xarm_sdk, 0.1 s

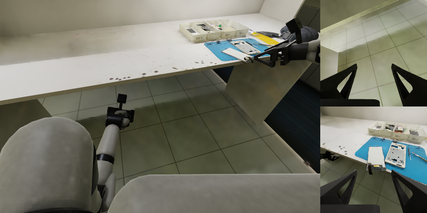R 618 -357 45, 70 57 -43, 62 -78 -1, 89. L 598 275 -290, 75 13 -64, -1 -98 -20, 89. Base. Camera 63 62 317, 69 0 -72, 0 -100 0
right.set_servo_cartesian([617.9, -357.2, 44.9, -178.9, -64.8, 37.7])
right.set_gripper_position(841)
left.set_servo_cartesian([598.0, 275.0, -290.1, -162.9, -47.6, -13.3])
left.set_gripper_position(842)
base.move(0.0, 0.0, 0.0)

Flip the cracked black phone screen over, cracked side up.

right.set_servo_cartesian([619.8, -356.4, 47.8, -179.4, -65.0, 38.1])
left.set_servo_cartesian([598.0, 274.9, -290.2, -162.9, -47.6, -13.2])
